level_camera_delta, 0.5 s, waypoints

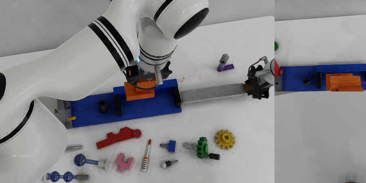R 315 750 398, -3 97 25, 15 25 -96, 26. L 19 566 322, -4 97 25, 99 0 16, 44. Camera 785, 0 89 46, 100 0 0

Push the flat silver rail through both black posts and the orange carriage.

R495496502500500500474 L500500500500500500456
